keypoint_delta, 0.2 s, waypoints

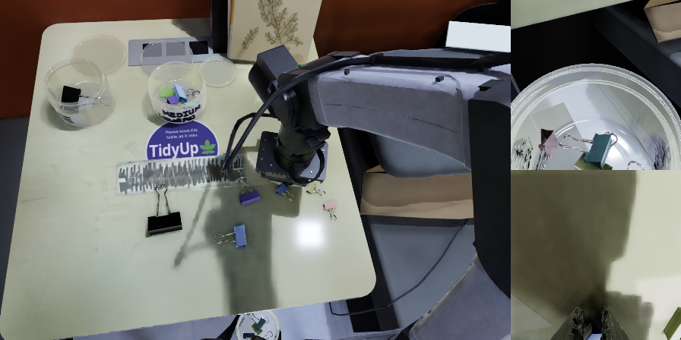R 88 553 243, -1 100 0, 99 1 -16, 13. L 49 653 12, 33 38 86, 93 1 -36, 71. Camera 566, 6 90 42, 100 -7 0

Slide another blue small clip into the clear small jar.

R496497463504500503495501504 L500500500495500502506500498
